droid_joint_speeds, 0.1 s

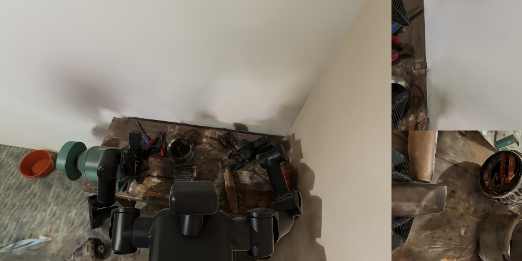R joints -30 -35 20 -78 5 1 94, 446 -191 33, -15 69 -71, 98 19 -2, 47. L joints -19 31 15 -135 110 83 69, 484 227 267, 86 -17 -48, -19 -98 0, 95. Camera -141 -29 1297, 54 3 -84, 3 -100 -1

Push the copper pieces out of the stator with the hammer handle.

[0.00, -0.01, 0.01, 0.01, 0.00, 0.01, -0.01, 0.96, 0.00, 0.00, 0.00, 0.00, 0.00, 0.00, 0.00, 0.00]
